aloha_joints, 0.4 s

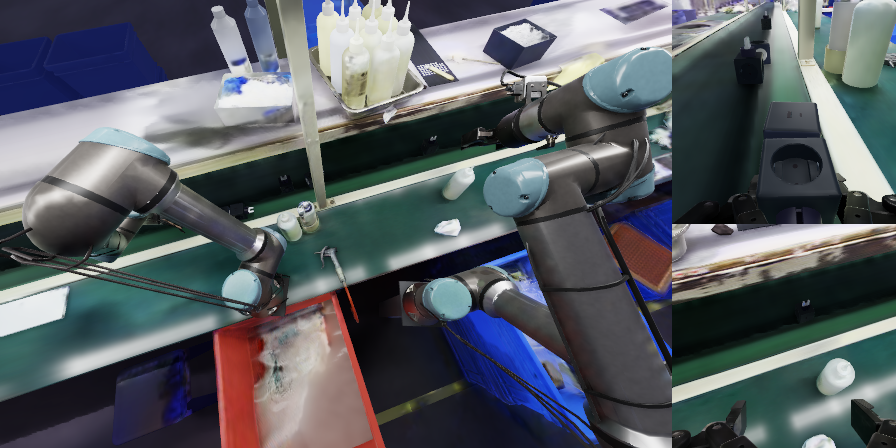R joints -72 -54 -111 -77 82 -165, 377 -359 424, 49 1 -87, 2 -100 1, 87. L joints -15 -116 -113 -93 62 -20, 333 544 32, 27 -79 -54, -95 -32 0, 59. Camera -67 4 873, 41 4 -91, 4 -100 -2
[-0.260, -2.019, -1.975, -1.628, 1.080, -0.349, 0.67, -1.250, -0.940, -1.942, -1.342, 1.426, -2.879, 1.00]

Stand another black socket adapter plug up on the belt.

[-0.251, -2.042, -1.928, -1.717, 1.068, -0.313, 0.21, -1.250, -0.940, -1.942, -1.342, 1.426, -2.879, 1.00]
